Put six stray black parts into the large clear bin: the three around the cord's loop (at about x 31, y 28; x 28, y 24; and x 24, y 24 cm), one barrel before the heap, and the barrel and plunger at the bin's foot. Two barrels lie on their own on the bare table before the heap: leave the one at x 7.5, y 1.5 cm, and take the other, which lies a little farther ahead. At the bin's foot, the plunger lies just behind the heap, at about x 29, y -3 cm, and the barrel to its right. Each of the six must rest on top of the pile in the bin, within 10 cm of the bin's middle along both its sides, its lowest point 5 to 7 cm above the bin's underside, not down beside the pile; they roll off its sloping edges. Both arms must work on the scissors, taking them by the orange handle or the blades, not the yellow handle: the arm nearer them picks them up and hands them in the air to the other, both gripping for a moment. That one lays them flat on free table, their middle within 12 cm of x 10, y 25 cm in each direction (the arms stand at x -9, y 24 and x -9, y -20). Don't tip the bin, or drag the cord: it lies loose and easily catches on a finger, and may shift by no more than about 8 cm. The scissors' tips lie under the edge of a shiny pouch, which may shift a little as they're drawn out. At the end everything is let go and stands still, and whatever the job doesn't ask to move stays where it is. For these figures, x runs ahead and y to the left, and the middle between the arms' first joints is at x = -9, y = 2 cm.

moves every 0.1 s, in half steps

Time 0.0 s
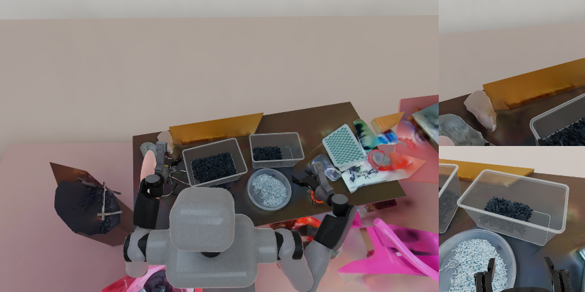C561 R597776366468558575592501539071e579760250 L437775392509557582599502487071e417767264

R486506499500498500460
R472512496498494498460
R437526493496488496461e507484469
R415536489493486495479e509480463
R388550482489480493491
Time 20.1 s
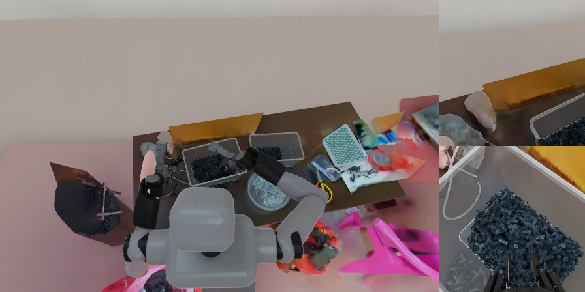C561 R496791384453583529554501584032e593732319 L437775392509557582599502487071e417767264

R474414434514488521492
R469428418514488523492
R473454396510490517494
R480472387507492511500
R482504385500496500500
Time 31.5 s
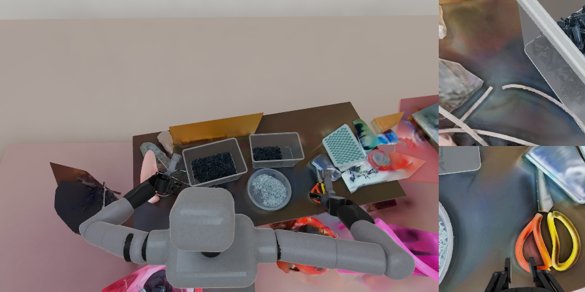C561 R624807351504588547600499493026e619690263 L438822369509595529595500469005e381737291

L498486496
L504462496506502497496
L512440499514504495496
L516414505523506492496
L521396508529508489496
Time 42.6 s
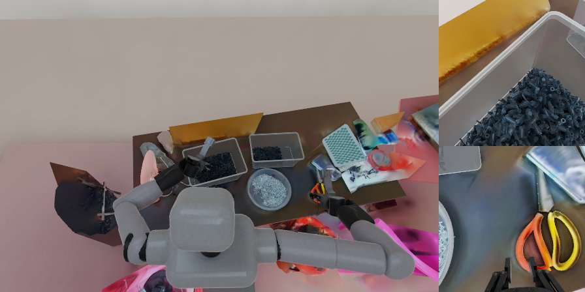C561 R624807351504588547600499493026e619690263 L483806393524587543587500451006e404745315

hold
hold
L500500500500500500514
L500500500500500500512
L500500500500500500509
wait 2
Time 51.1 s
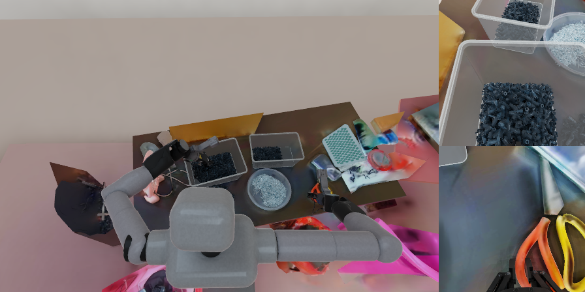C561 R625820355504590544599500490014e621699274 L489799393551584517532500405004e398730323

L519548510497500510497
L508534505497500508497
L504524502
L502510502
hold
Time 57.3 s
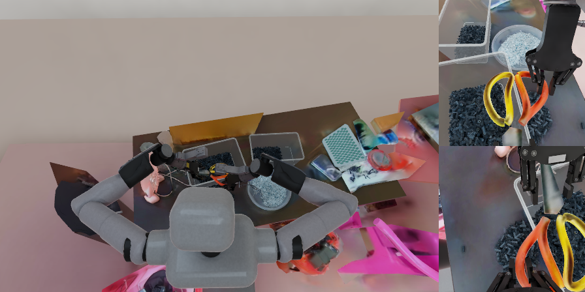C561 R503778352444582503508501600014e609716309 L480774367560580505507501400045e379718308

L504508500500500500488
L502504500500500500488
L500504502500500500492
hold
hold
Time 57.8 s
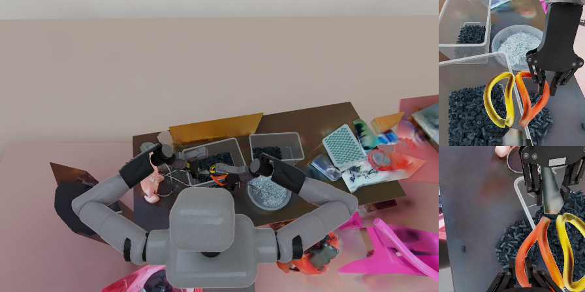C561 R503778352444582503508502600014e609716309 L480775367560580505507501400034e380718308

hold
hold
L502502500500500502465
L502500500500500500465
L502500498500500500471
L502500498500500500471
L502500498500500500471
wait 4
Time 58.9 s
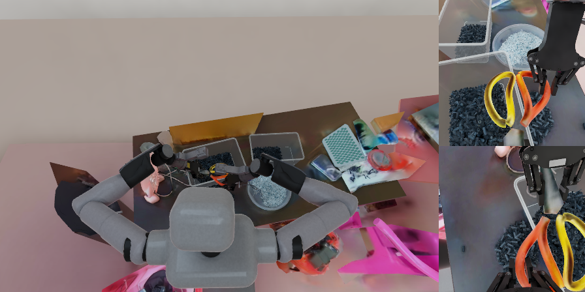C561 R503778352444582503508501600014e609716309 L480776367559580506508501400029e380718309

R498500498500500500515
R498500498500500500515
R500500498500500500513
R500500496
R500500496
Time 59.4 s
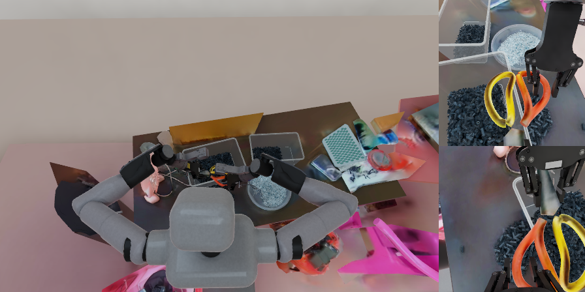C561 R503778353444582504508501600027e609715309 L480776366560580505507501400029e380718309

R500500496
R500500496
R504494496
R510486497
R524474500500502500500
R536466503500504500500
R559462509502514500500 L493500491
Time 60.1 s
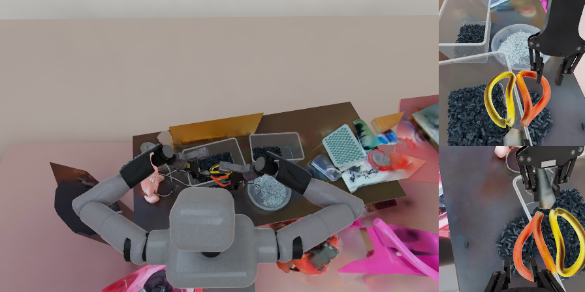C561 R508772352443582504510502599027e612712304 L480776366559580505507501400029e379718308

R575462513502522500500 L486500479500502498490
R598472518504532500500 L472504454500504498490
R608480523504538502500 L462506437500506498490
R604488519502536502500 L452508414500508496490
R594492516502532502500 L443510401498508496490
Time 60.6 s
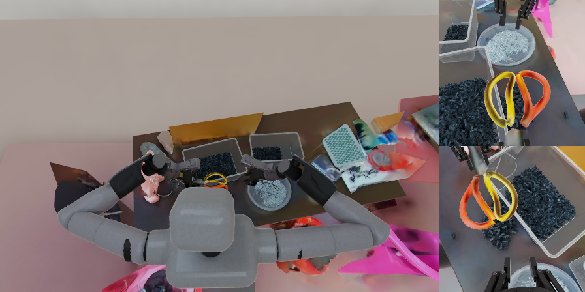C561 R531766357445581522537500593027e620702283 L472776352562578503502502400029e372713295

R565496510500524500500 L437520397498506496490
R547500506500516500500 L435526401498506496490
R520500500500508500500 L435546417498502496490
R508502499 L436560431498500496490
R500504496 L433580446495498494490
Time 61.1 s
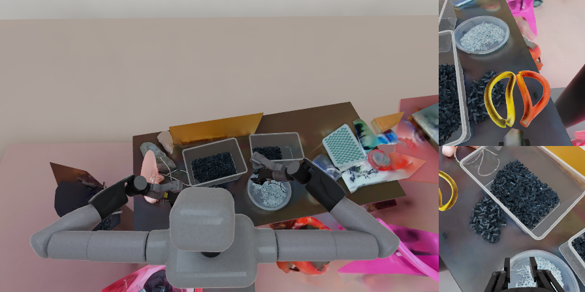C561 R539765358448581528546499589027e621699276 L457785333566575500497502400029e367702275

R500504498 L432592458495496494490
L433600464495494494490
L435600466495492494490
L443594471496494496490
L454586474496496498490
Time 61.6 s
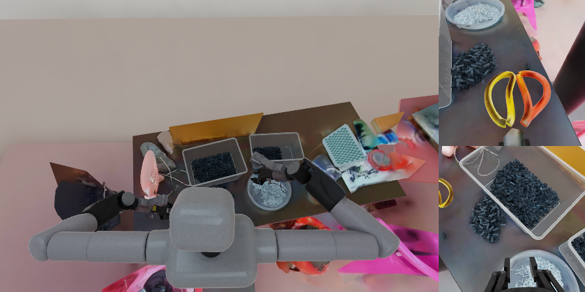C561 R539765358448581528546499589027e621699276 L442808326570572502501501400029e367704274

L470568483
L479558486
L489540493
L493530495
L500516498
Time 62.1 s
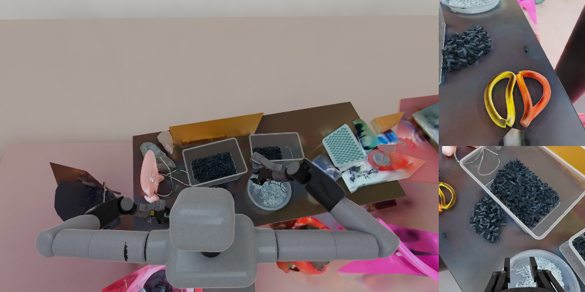C561 R539765358448581528546500589027e621699276 L438819324570572501502500400029e367709277

L500510496
L502504498
L502504498
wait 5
L500500500500500498514
L500500500500500498514
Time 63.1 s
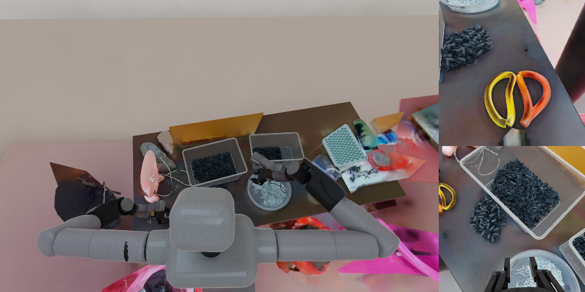C561 R539765358448581528546500589027e621699276 L438820324570571501502500400034e368710278

L500500500500500500513
hold
hold
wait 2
L494494499
L490486499
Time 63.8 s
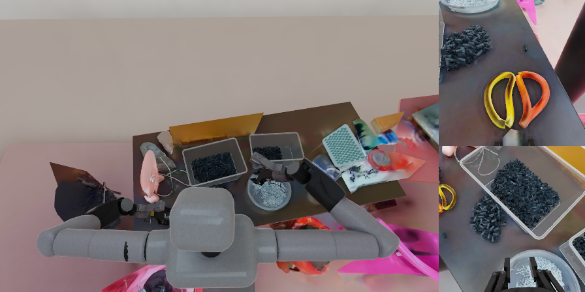C561 R539765358448581528546500589027e621699276 L438819323570571501502500400043e367708277

L480470500
L474456504
L462438505
L458426506
L458428506
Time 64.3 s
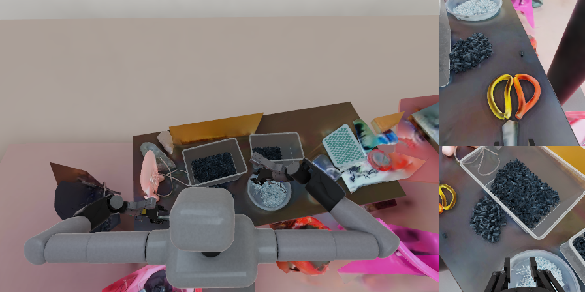C561 R539765358448581528546500589027e621699276 L430806322570571501502499400043e366700271

L464434505
L474452506
L482466506
L492482503
L496492504
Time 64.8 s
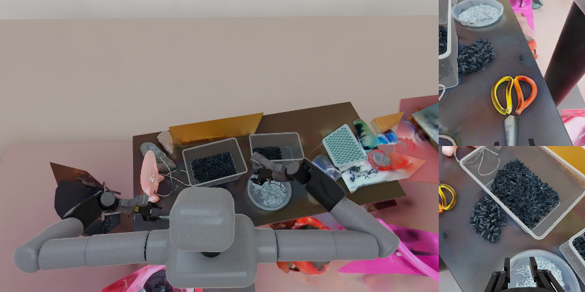C561 R539765358448581528546500589027e621699276 L426798323570571501502500400043e367693266

L500496504
L500496502
L500496502
L498496502
L498498502
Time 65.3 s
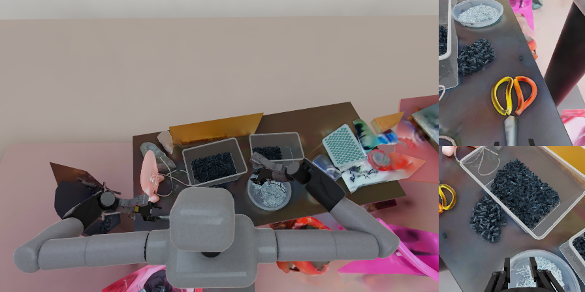C561 R539765358448581528546500589027e621699276 L426798323570571501502500400043e367693266

L498498502
L498498504
L498498504
L498498502
hold
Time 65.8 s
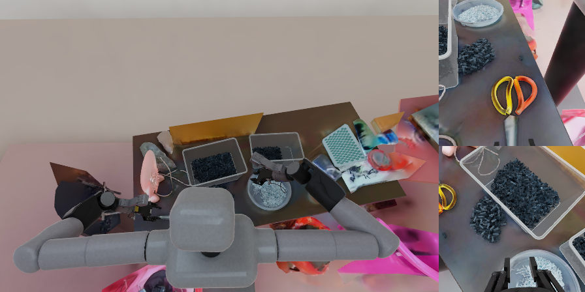C561 R539765358448581528546500589027e621699276 L426798323570571501502500400043e367693266

L500498502
hold
hold
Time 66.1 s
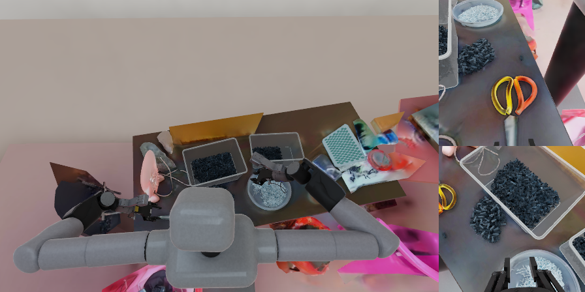C561 R539765358448581528546500589027e621699276 L426798323570571501502500400043e367693266

hold
hold
hold
hold
hold
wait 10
done
